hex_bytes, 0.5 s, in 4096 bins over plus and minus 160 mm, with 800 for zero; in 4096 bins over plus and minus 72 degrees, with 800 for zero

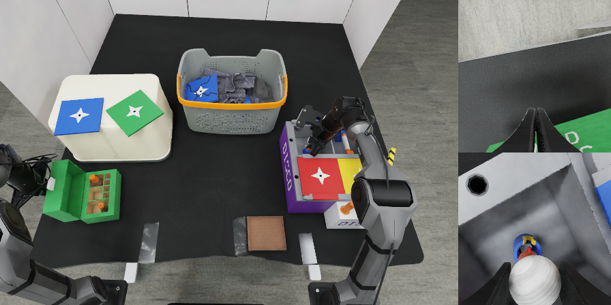R 296 739 470, -7 98 19, 47 -13 87, 37. L -532 747 284, -14 99 1, 19 2 98, 0. Camera 857, 2 87 50, 100 -2 0

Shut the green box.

7FC8027FC800800800BBA5BF8F960983387D809FFF
